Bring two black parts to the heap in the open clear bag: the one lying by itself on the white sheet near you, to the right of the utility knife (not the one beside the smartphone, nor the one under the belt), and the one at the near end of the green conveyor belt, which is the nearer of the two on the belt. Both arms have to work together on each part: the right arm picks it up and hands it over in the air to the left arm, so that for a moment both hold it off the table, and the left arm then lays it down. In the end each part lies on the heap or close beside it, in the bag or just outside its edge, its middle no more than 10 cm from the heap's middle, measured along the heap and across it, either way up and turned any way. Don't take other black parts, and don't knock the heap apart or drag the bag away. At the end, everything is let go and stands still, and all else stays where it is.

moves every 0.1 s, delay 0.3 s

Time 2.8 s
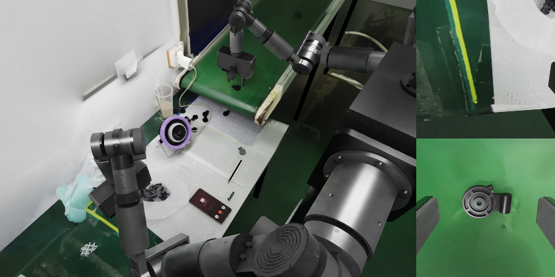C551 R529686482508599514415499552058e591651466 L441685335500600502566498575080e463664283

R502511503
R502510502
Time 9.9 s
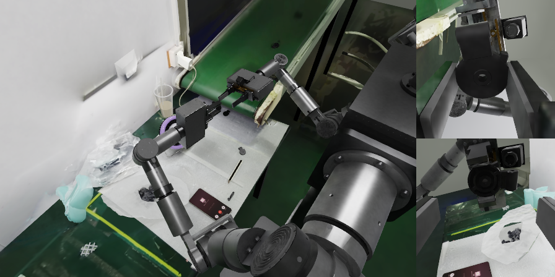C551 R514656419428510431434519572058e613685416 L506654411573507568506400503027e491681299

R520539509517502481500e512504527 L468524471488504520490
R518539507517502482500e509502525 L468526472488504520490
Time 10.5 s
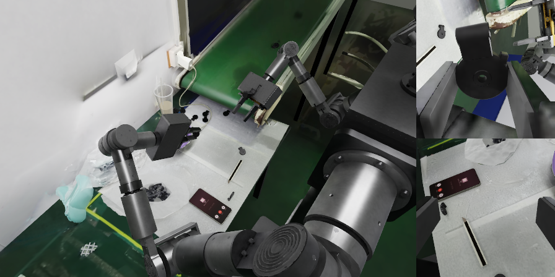C551 R529684424444567451448517583058e621688432 L486671391565557551551418526027e467666290

R508541502517501481500 L474531474488504519490
R504542501517501480500 L475532475488505519490e493493498
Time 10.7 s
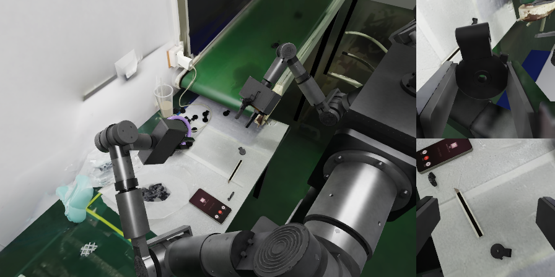C551 R532694426454580461452514586058e620687435 L480678385557570543564429531027e463662288

R501542501517502481500 L475533476488505519490
R500538499515501483500 L477534480488505519490
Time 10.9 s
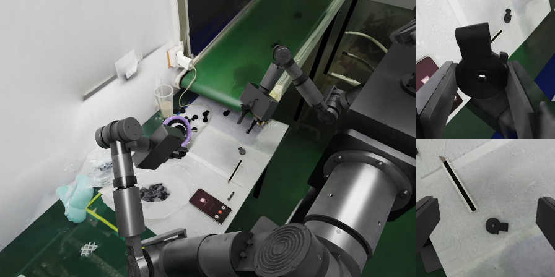C551 R534703427467590473455510589058e618686436 L474685380547581534574442534027e460660287

R501534498513501484500e479489500 L478537480488505519490
R500529498509501489500e487493501 L479539484488505518490
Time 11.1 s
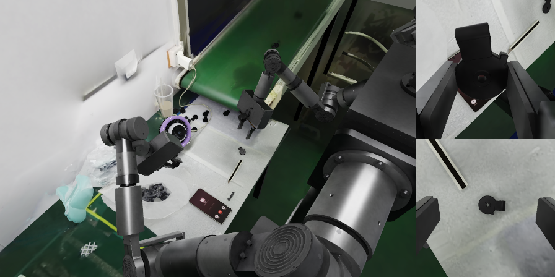C551 R535711428478596482458507590058e615685436 L470690376538588527581454536027e459659287

R499526501506500494500 L481541486488505518490
R500520500502500497500 L487536491490504514490
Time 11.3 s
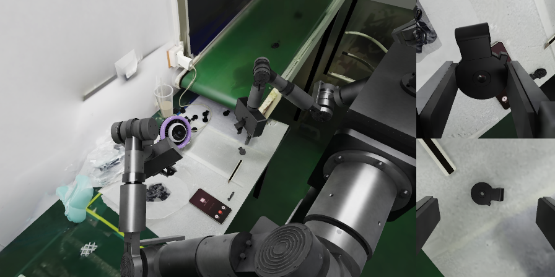C551 R536721427493600494460503592058e610683436 L463700371522596516590474536027e458658287

R501516499 L490531496493503509490
R501511500 L494523499497501505490
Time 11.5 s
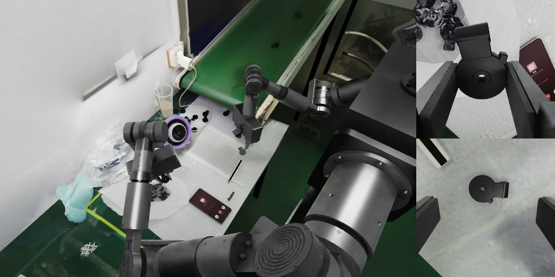C551 R536725427498600498460501592058e609682436 L459706368511599509593486535027e458657287

R501507500 L498516499e509511501
R500503500 L499508500e507508501
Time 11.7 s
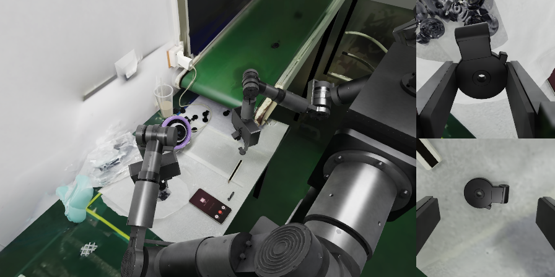C551 R535729428499600499461500592058e609682435 L455715366500600501595500532027e459658288

L502503501
hold
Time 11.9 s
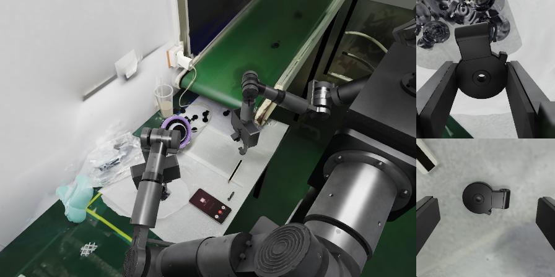C551 R535730427499600499461500592058e609682435 L454718366498600501595501532027e460659289

hold
hold
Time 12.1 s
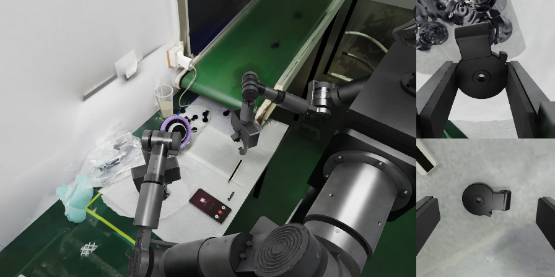C551 R535731427499600499461500592058e609682435 L454720366499600500595501532027e461661289

R501505500 L500506500
R502509500 L499513500
R503511501 L499517500
R503512501 L500519500
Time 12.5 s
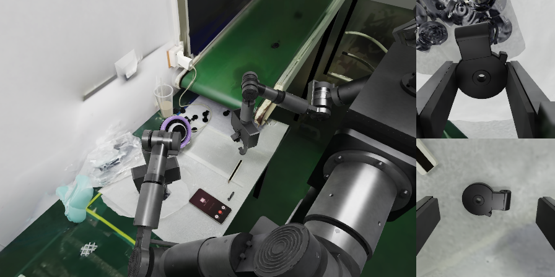C551 R535731427499600499460500592058e609683435 L454720366499600500595501532027e461661289

R503513500 L500519500
R503513500 L500519500500500499490e510511501
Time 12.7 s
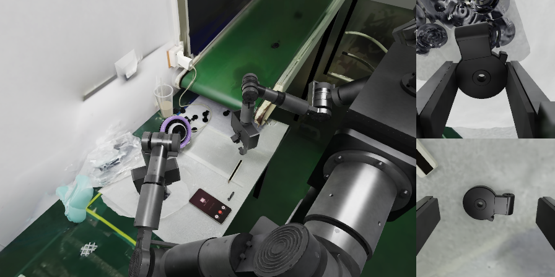C551 R535733427499600499460500592058e610683434 L454723366499600501595501533027e462662289

R503512500 L500517500e510511502
R502511501 L501515500
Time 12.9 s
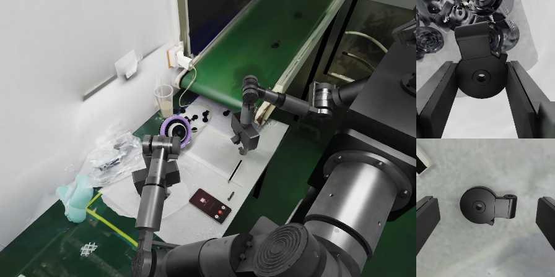C551 R535736427499600499460500592058e611684434 L453728367499600501595501533027e463664288

R502507500e502500506 L501511500
R501505500e501500506 L501507500
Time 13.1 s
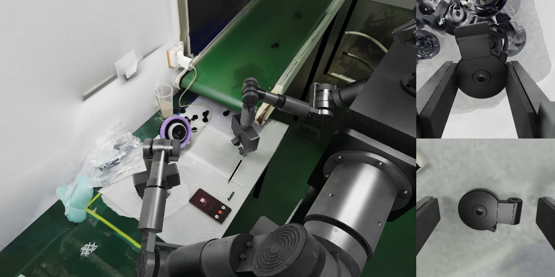C551 R536739427499600499460500592058e612684434 L453731367499600500595501532027e465666288

R500503502501500500460 L501504500500501500514
R500501500501499500460 L500501500500500500510
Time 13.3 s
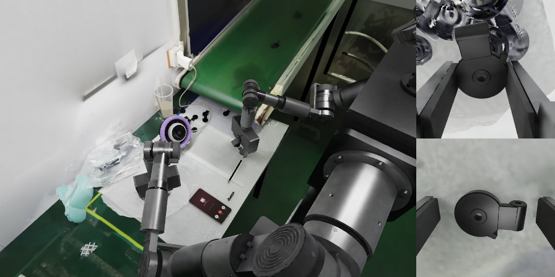C551 R536741427499600499460500592057e613685434 L453734367499600501595501533027e466667288

R503502500501499499461
R501500500500500500461
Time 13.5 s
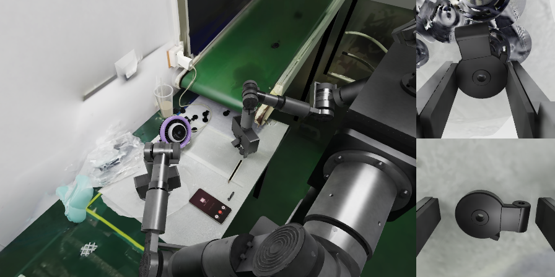C551 R536741427499600499461500592049e613685435 L453734367499600501595500532030e466667288

R501501500500500500461
hold
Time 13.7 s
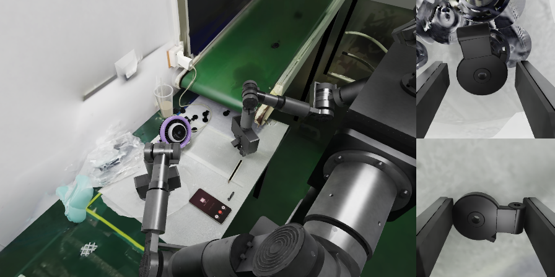C551 R536741427499600500459500591040e613685435 L453735367499600501595500532038e466667288

hold
hold
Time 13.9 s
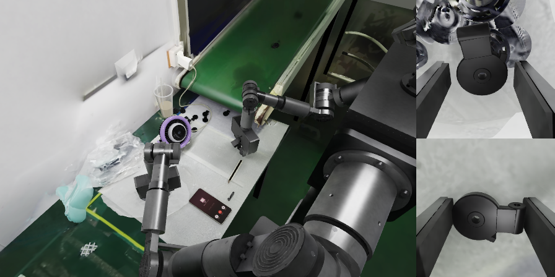C551 R536741427499600500459500591040e613685435 L453735367499600501595500532038e466667288

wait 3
R500491499 L501491499
R499482498 L502481498
R496470497498500503490 L503467500
R494461496497499505490 L506457502
R491456495493495513490 L510451508506498491500
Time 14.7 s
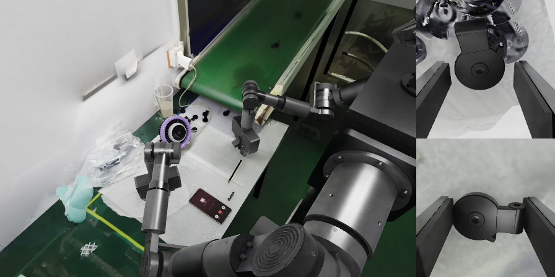C551 R537739427500600500459500591040e613684435 L455732367500600500595500532038e466666289

R488455495488493520490 L515448513513496481500
R490456497486493521490 L517449516515494478500
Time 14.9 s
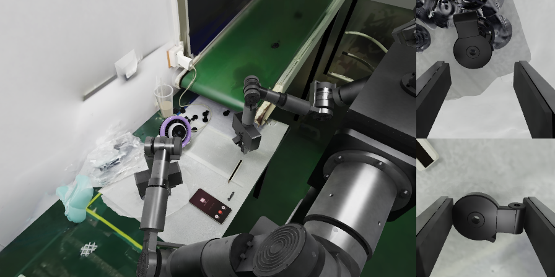C551 R536733426498600498459500591040e612684436 L456725366500600500595500532038e465665289

R490457497486493521490e523507514 L520452519514494479500
R489456497487494521490e520505512 L523456524514494479505
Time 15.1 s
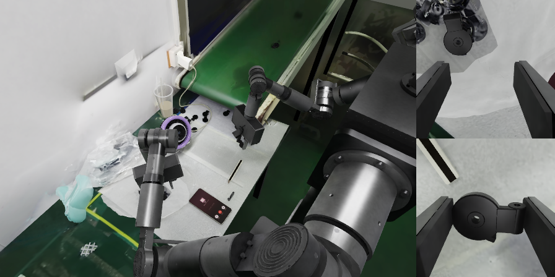C551 R533722424485599491454501589040e613684438 L460715368511599506593488534038e463663289

R489457498487493520490 L526459527515494478505e512509509
R487458497487493520490 L528462528514494478505e516513511
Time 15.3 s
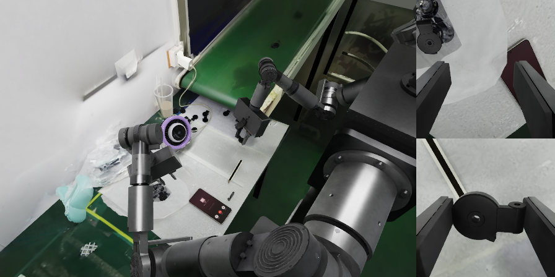C551 R530710422467591476447503585040e619686441 L465702372530593519586465536038e463662288

R485459497487493521490 L530463530514494478500
R484459496486493521490 L530463530514495478500
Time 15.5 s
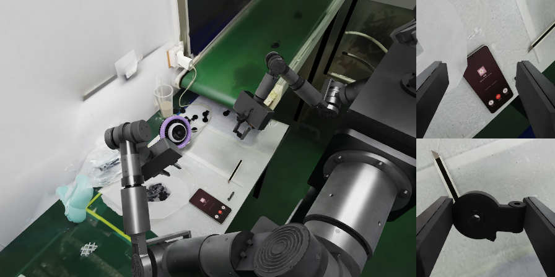C551 R528702421458585468443502582040e622687442 L469694376541587528580451535041e464663289

R484459496486493520490 L530463529514495478500
R484458495486493520490 L530464529514494478500
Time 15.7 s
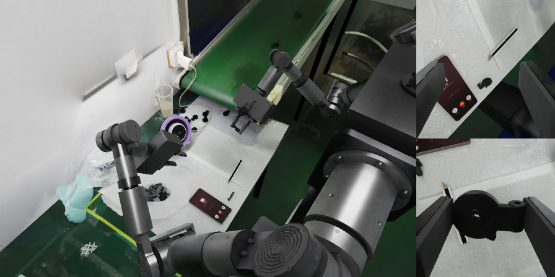C551 R524692420447573458437500578040e624688442 L475686382553576538569435533045e467666291

R483458495486493520490 L530464529514494478500
R483458494486492520490 L531464528514495478500
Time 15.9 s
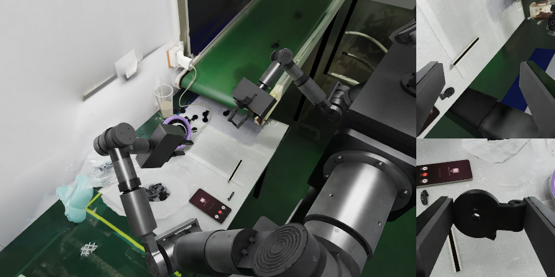C551 R520681420437555445432495573040e626688441 L484676390565557550552419526045e472670294

R483458494486492520490 L531464528514495478500
R486464495488494516490 L527469524512495480500
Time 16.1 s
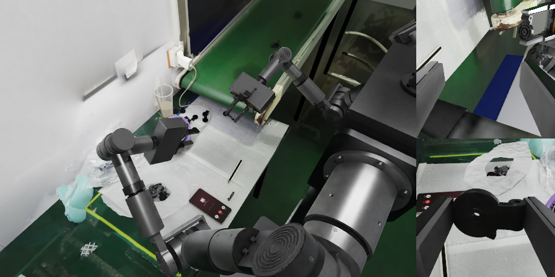C551 R517672418433539437429491570040e625688439 L490668397571540558536409519045e479674296

R488470496490495513490 L523475520510496484500
R491479497493496510490 L516483514507498489500
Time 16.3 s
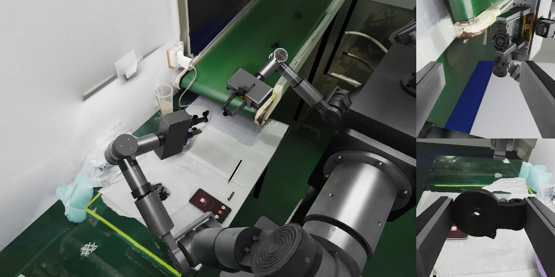C551 R513663417433521429426487566040e622688436 L496660403573522564520403510045e486678299

R494486498495497506490 L511489509504499493500e507505498
R497493499498499503490 L505495504502499497500e499502495
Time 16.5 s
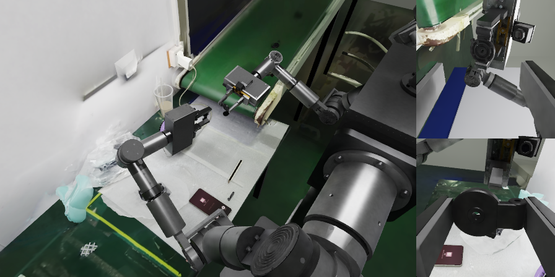C551 R511656416434509425425484564040e619687434 L501654407573508568507400504045e493681302

R499498500 L502502499
hold
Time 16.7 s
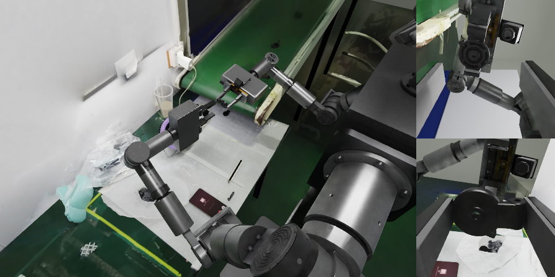C551 R509653416435503424425482563040e617686433 L504650410572500569501400499045e496682302

hold
hold
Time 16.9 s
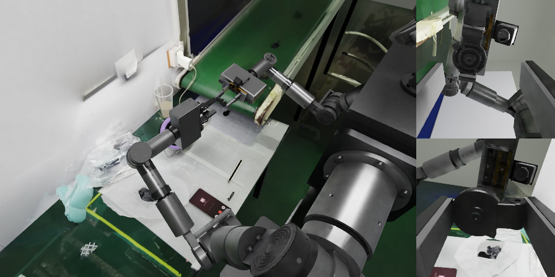C551 R509653416435502424425482563040e617686433 L504651409572500569500400499045e496682302

L503502503
L506505506
L511506509
L514505511e498501497
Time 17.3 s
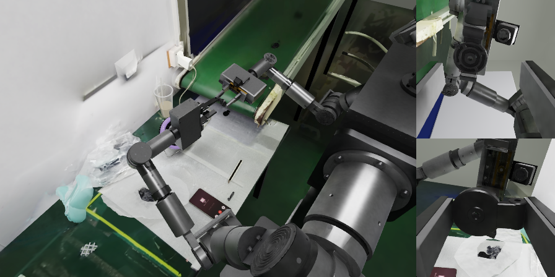C551 R509653416435502424425482563040e617686433 L504651410572500569501400500045e497682302

L513503510e494500495
L510504508
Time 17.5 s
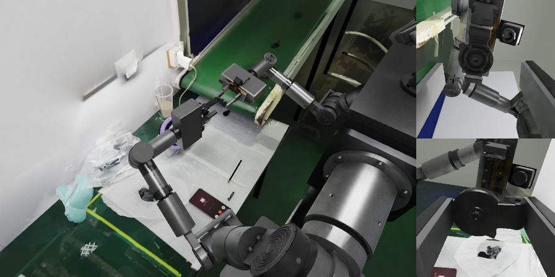C551 R509653416435502424425482563040e617686433 L505652411572500569501400499045e497682302

L506501505
L505500504
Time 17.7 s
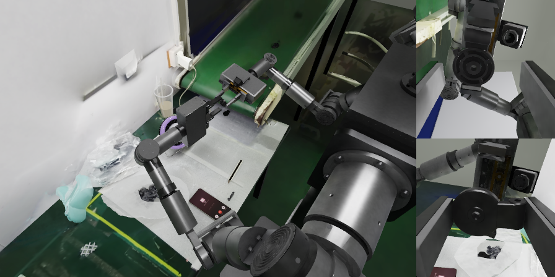C551 R509653416435502424425482563040e617686433 L509652413572499569500400499045e497683302

L503500502501501500460e493499496
L501500500501501500460e492498495
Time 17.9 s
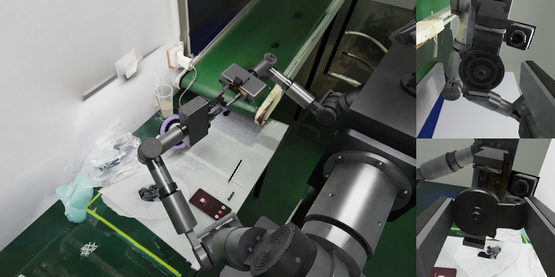C551 R509653416435502424425482563040e617686433 L510653415572500569501400499045e497683301

L499502499499500500473
L500500500500500500473
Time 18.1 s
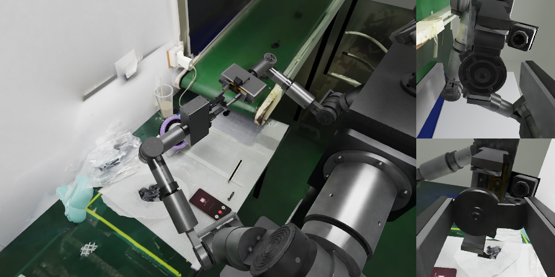C551 R509653416435502424425482563040e617686433 L511653415573500569501400499036e497683301

L500500500500500500473
hold
